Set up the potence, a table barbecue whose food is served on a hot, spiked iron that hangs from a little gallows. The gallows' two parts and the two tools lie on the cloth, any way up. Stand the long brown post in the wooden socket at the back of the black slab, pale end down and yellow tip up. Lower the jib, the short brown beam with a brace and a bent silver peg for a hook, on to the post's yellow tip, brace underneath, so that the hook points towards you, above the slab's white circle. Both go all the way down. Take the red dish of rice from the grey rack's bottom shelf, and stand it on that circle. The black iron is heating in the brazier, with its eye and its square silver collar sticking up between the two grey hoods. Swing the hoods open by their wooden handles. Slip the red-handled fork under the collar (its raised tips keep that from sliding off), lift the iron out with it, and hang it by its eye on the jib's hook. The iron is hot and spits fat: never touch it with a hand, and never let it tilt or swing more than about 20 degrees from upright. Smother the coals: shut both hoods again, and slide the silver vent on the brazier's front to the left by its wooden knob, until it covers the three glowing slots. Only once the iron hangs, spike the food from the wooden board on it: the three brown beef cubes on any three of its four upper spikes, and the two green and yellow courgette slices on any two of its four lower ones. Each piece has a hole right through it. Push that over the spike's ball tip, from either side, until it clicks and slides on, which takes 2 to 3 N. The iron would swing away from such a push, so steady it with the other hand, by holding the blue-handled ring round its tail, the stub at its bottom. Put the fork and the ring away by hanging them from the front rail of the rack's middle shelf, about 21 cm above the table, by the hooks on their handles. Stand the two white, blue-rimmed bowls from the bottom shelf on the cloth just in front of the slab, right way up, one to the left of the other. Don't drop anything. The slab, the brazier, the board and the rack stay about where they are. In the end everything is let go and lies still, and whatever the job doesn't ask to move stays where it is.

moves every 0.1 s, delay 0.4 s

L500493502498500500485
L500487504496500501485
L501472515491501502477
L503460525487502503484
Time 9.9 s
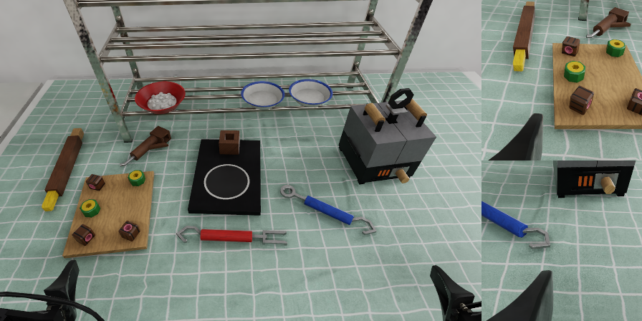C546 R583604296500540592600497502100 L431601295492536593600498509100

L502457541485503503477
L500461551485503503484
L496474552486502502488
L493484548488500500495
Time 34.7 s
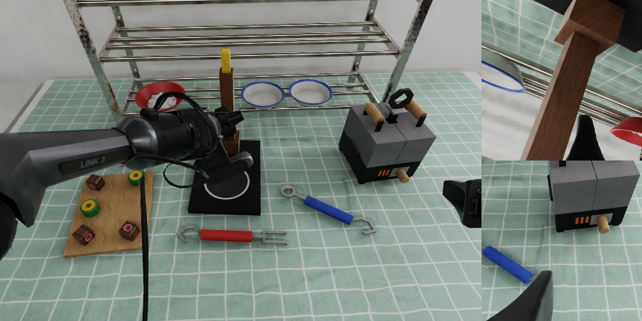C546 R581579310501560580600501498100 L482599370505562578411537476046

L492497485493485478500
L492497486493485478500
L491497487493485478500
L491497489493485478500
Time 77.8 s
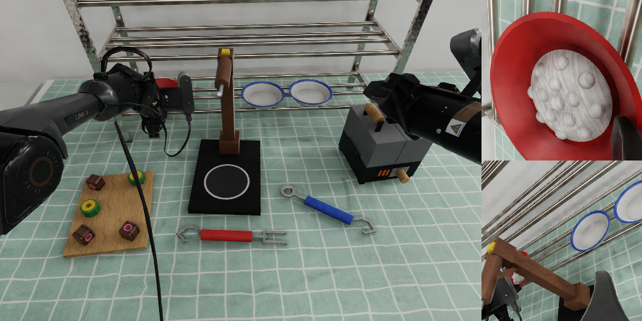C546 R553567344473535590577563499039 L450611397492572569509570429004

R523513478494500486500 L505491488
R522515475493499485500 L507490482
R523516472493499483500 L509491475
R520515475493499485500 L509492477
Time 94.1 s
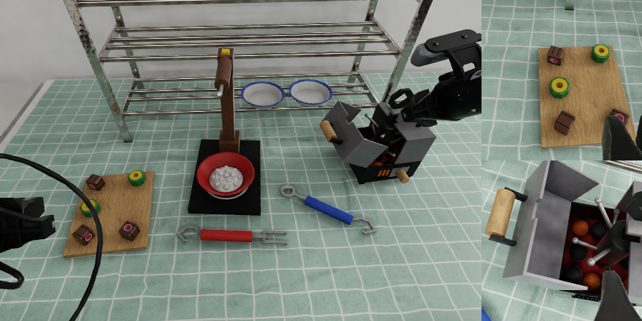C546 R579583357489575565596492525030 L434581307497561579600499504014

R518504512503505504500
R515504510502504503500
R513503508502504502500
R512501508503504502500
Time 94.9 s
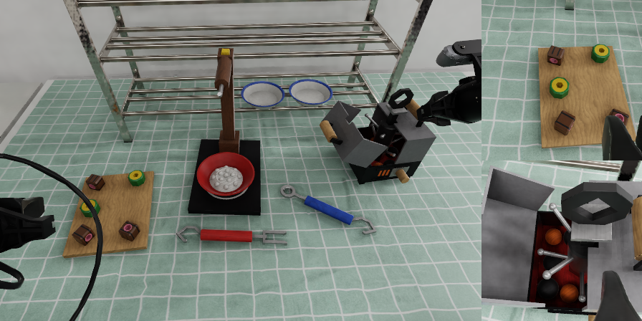C546 R588586361489573567599500516030 L434581307497561579600499504014

R507500506503502501500
R505500505
R505500505
R505501504
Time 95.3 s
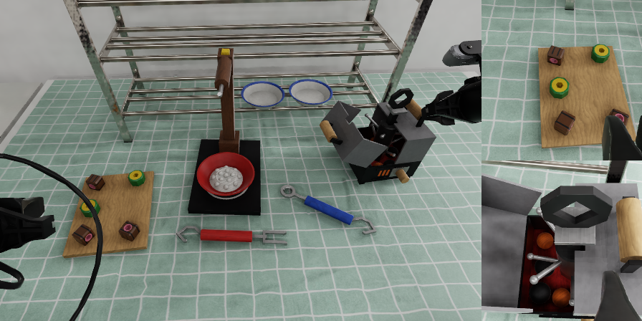C546 R591587362489572569599501514030 L434581307497561579600499504014

R505501504
R504500503
R502500502
hold
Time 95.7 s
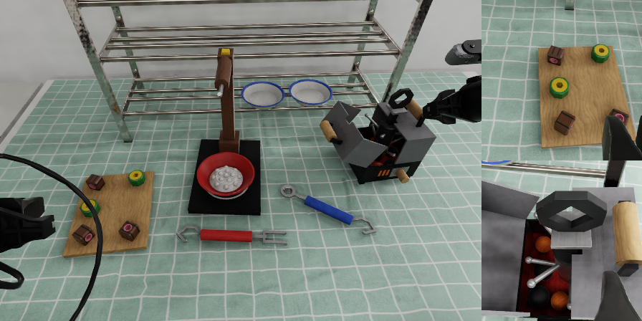C546 R591586363489571569599502514030 L434581307497561579600499504014

hold
hold
hold
R499502502
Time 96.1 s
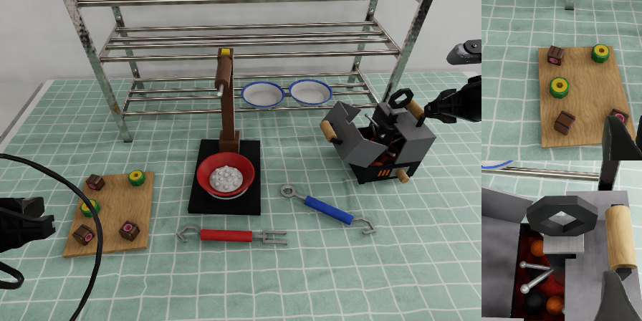C546 R592586364490570570599502513030 L434581307497561579600499504014

R498503504
R497508509
R496511512
R496512515
R495511517
R495508516
R495505514
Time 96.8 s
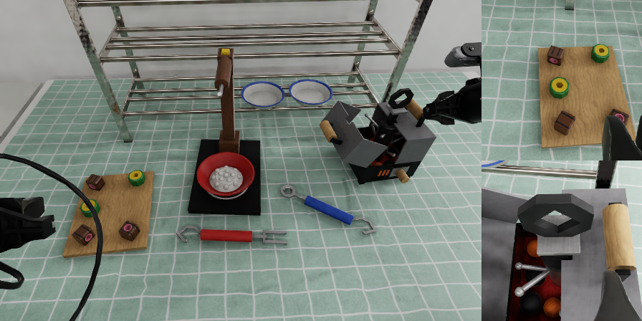C546 R593590365491571570599502511030 L434581307497561579600499504014

R496502510
R496499508
R496497506
R497496504
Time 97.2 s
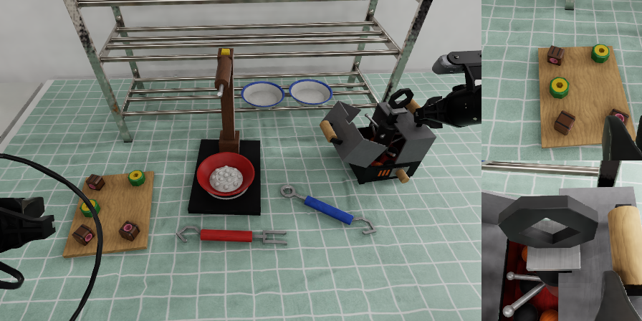C546 R592595369490571569599502511030 L434581307497561579600499504014

R497496503501499500495
R497495503501499500495
R497495503501499500495
R497497502500499500495
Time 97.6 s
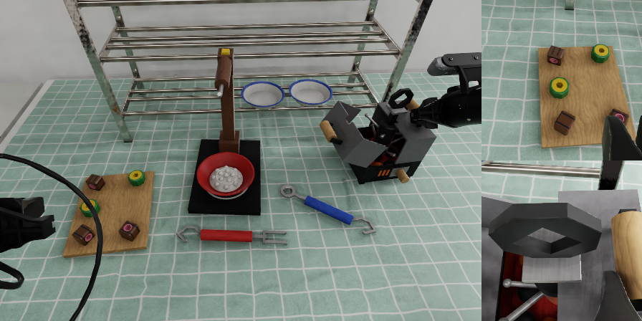C546 R592596371491571570599502511030 L434581307497561579600499504014

R498499500500499500495
R499500499500500500495
R499500499499499500495
hold
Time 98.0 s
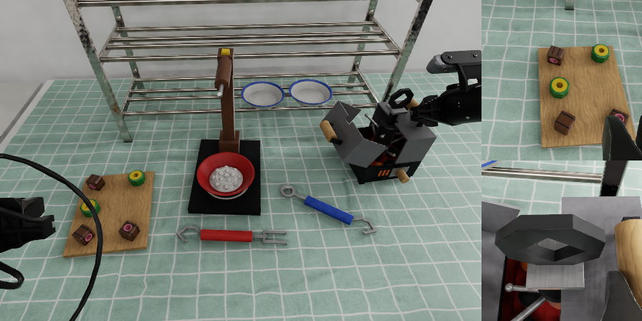C546 R591595372490570570599502512024 L434581307497561579600499504014

hold
hold
R504500500499500501508
R509500500499500503500
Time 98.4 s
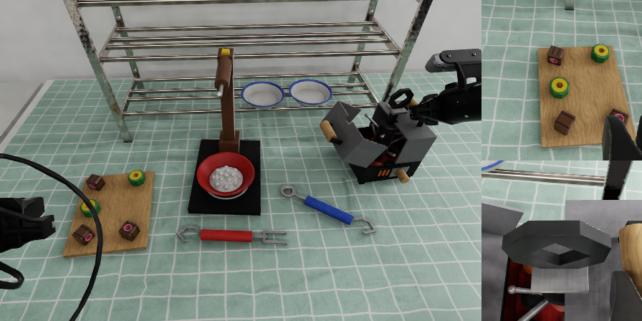C546 R591595372490571570599502513020 L434581307497561579600499504014

R518501501499500506500
R525501502498500509500
R530504503498500512500
R531507504498500513500
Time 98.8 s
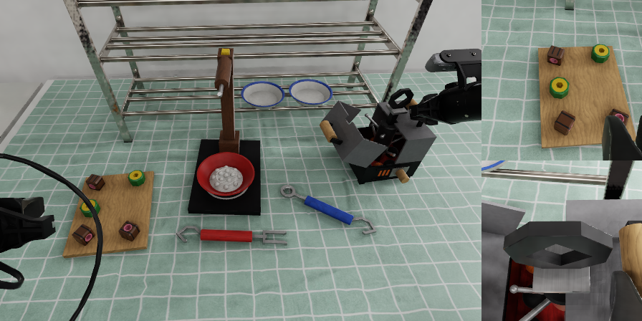C546 R591595372488571569599504513020 L434581307497561579600499504014

R530510504498500514500
R526512503498500513500
R519511502498500510500
R515511501499500509500
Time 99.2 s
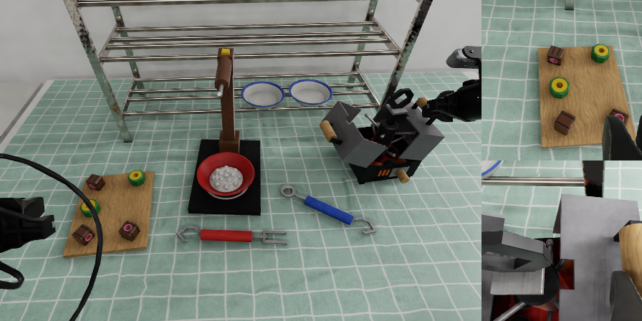C546 R599595373480570568598516512020 L434581307497561579600499504014

R512510501499500508500
R511510501499500507500
R509509501499500506500
R507508501499500505500
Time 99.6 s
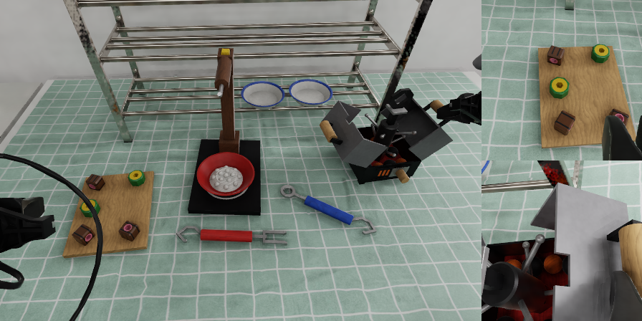C546 R607598374472569567596527512020 L434581307497561579600499504014

R505505500500500504500
R505505500500500504500
R505506500500500505500
R505506500499500504500
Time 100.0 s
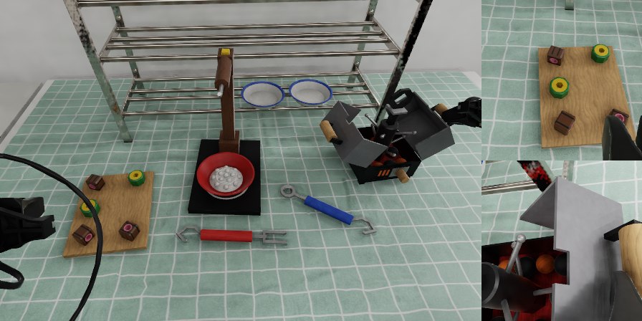C546 R610601375468568567594533512020 L434581307497561579600499504014

R503504500
R501502500
R501501500
R501501500
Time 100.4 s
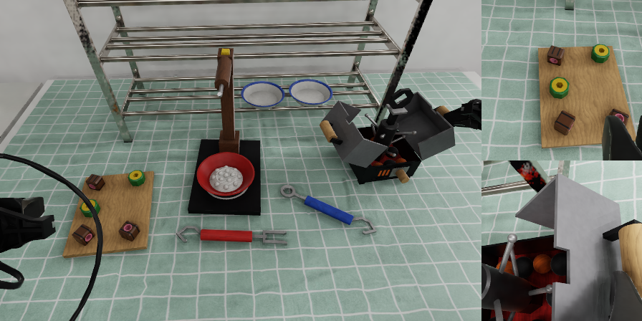C546 R611602375466567566593536511020 L434581307497561579600499504014

hold
hold
hold
R500501499500500501514 L503501500499503501513
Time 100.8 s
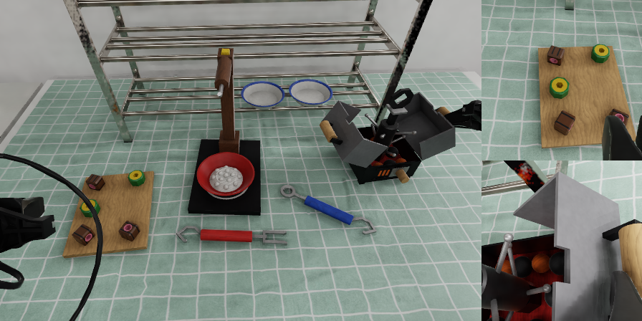C546 R612603375465567566592537511020 L434581307497561579600499504014

R500501499500500501511 L505504501499505501513
R502497496500500500506 L512509504498510502520
R503495493 L517513505497515503514
R505486484499501499500 L522516507496519504510
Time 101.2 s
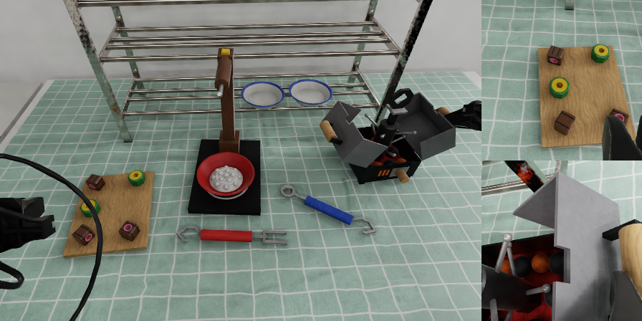C546 R612603375465567566592537511025 L434581307498561579600499503020

R506478476498501498500 L524516508496522505500
R503470469496503496500 L524516508497521504500
R499469466493505494500 L523515507498520504500
R497474469493505493500 L519512505498517503500
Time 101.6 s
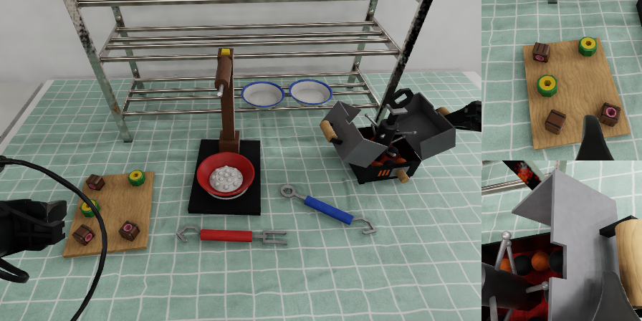C546 R613603373464567566592539511031 L438585308507564576599502490041

R496476467492507492500 L518511505498516503500
R495476465493509491500 L518511505498516503500
R495476465493510491500 L519511504497516503500
R492476465495510490500 L520511504497517503500
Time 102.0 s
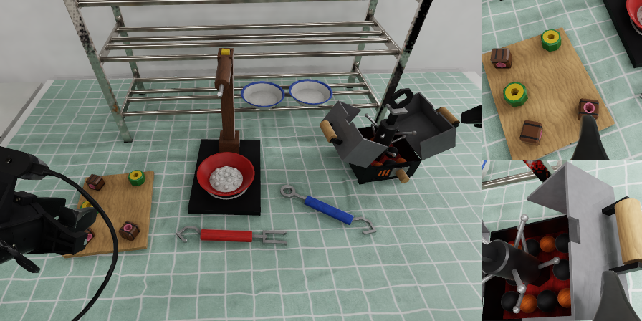C546 R614593364471571563594535504031 L445590310521567571594506467043

R489477464496510490500 L521511504497518503500
R489478465498509490500 L521509504498517502500
R486480467501508489500 L522508504498518502500
R483482468503507489500 L522509504497518502500
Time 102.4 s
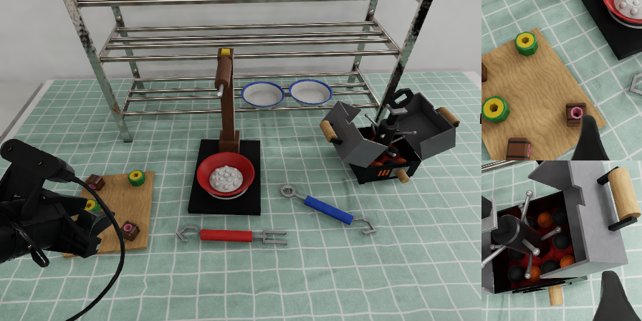C546 R612585352483579559596527492031 L449594312528571565588508453043

R481484469504506489500 L522508504498518502500
R478488470506503490500 L522508504498518502500
R476491470507501491500 L522508503498518502500
R475493471508499492500 L522508503497517502500
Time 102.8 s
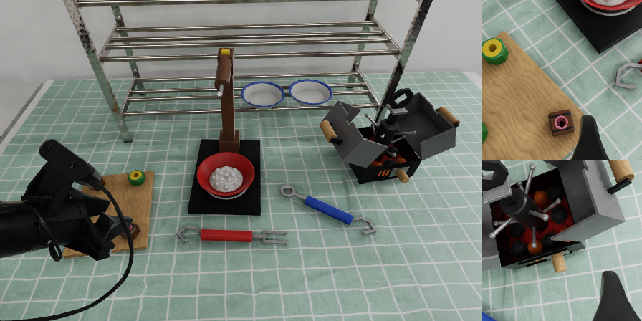C546 R606578340495581558597517484031 L454599314537574556578508438043

R475496472510497492500 L522508503497517502500
R475498471511496493500 L522509503497518502500
R475500472512495493500 L522508502497518502500
R475503472513494494500 L523509502497519502500
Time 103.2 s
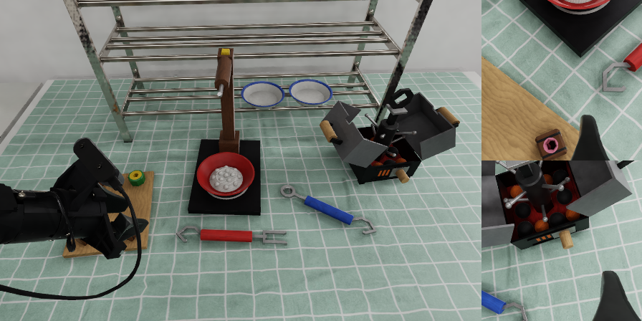C546 R597576329503579561598509484031 L459603316543577548566510426043

R476505472514492495500 L524510502497520502500
R481505477512493496500 L521509502497518502500
R486503483511494497500 L522510502497520502500
R489502487510495498500 L524512502496522503500
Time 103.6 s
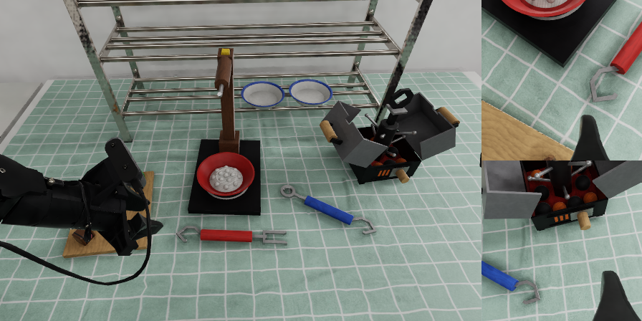C546 R588577319504572569599504490031 L464607318547580537552508415043

R494500493508497498500 L526513502496525504500
R497497498506498499500 L524513501496523504500
R500495501505499499500 L519510499497519503500
R500495502504499499500 L516507498497516502500
